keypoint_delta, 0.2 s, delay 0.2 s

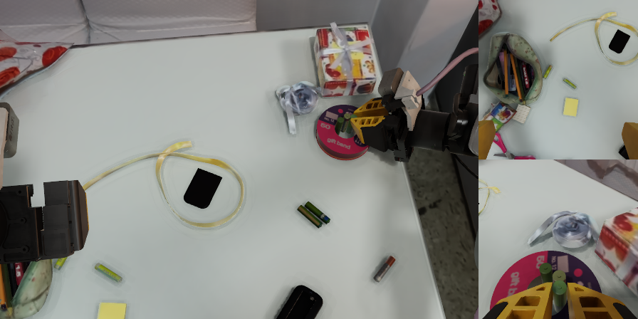R 189 740 459, -86 34 38, 41 1 91, 9. L -214 485 193, -4 90 44, 100 0 10, 94. Camera 786, 0 89 46, 100 0 0

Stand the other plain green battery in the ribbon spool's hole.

R500500500494500487506500513 L500500500
